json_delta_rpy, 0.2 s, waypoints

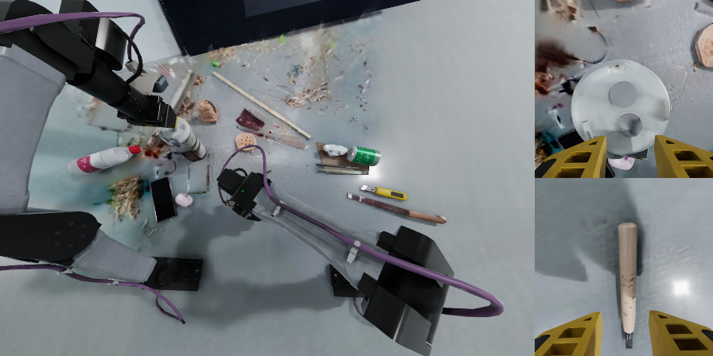R 211 19 38, -1 -1 -100, 99 -17 -1, 29. L 419 287 217, 20 -2 -98, -6 -100 0, 30. Camera 160 -15 571, 28 3 -96, 3 -100 -2

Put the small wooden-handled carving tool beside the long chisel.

{"right": {"position": {"x": 3.0, "y": 1.9, "z": -13.0}, "rotation": {"roll": -0.3, "pitch": -0.9, "yaw": 0.2}, "grip": 0.30}, "left": {"position": {"x": 0.1, "y": -1.0, "z": -5.8}, "rotation": {"roll": 0.3, "pitch": 0.0, "yaw": 0.3}}}
